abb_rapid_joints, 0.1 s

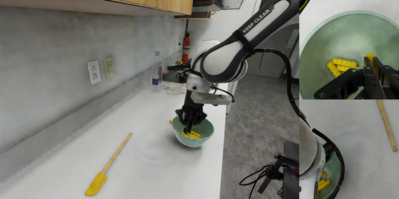R joints -23 21 27 -127 10 145 32, 542 76 65, -3 26 -96, 62 76 19, 9. Camera 362 540 456, 56 -68 -47, -77 -64 1
MoveAbsJ [-23.3,20.7,26.8,-127.3,10.4,145.1,32.0], vmax, fine, tool0;
g_MoveTo 9.2;

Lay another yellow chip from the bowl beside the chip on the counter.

MoveAbsJ [-19.7,17.7,22.9,-119.6,0.7,131.9,40.6], vmax, fine, tool0;
g_MoveTo 0.4;
